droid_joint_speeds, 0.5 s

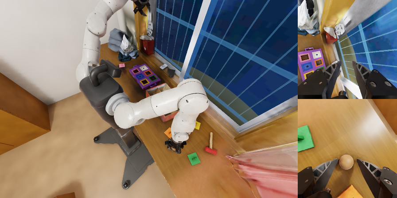R joints 44 -54 -124 -121 -92 -7 -3, 146 -445 26, -15 -15 -98, -69 72 0, 59. L joints -51 -72 56 -28 136 26 72, 628 303 601, 69 0 -72, 66 -42 63, 32. Camera -110 -435 913, 41 40 -82, 70 -71 0

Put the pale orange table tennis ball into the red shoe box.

[-0.02, 0.01, 0.01, 0.01, 0.00, 0.00, 0.00, 1.00, 0.00, 0.00, 0.00, 0.00, 0.00, 0.00, 0.00, 0.62]
